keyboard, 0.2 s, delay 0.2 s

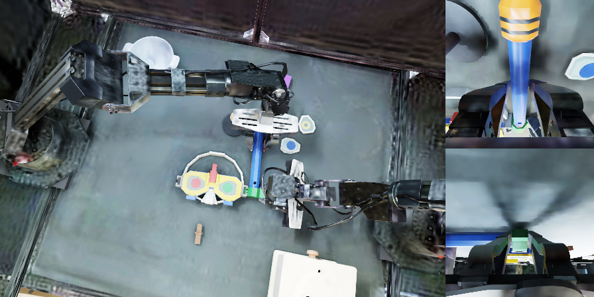R 106 707 80, -71 70 9, -12 1 -99, 21. L 95 706 201, -4 96 -27, 99 1 -12, 21. Camera 727, 1 96 27, 100 -1 0

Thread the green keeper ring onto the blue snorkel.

R> x21 L> s4 x21
